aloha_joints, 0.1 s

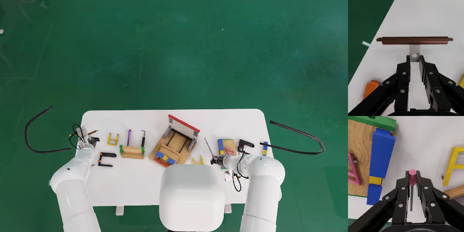R joints -58 75 7 70 71 -9 162, 530 -231 47, 37 15 -92, -38 93 0, 11. L joints 72 -60 -20 -46 134 9 149, 614 509 57, 57 27 -78, 45 -89 2, 14. Camera 75 8 1393, 47 1 -88, 4 -100 1
[1.258, -1.040, -0.352, -0.807, 2.343, 0.163, 2.593, 0.14, -1.012, 1.302, 0.114, 1.230, 1.233, -0.151, 2.828, 0.10]

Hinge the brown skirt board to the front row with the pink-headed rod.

[1.124, -1.033, -0.309, -0.959, 2.239, 0.210, 2.565, 0.00, -1.012, 1.302, 0.114, 1.230, 1.233, -0.151, 2.828, 0.00]
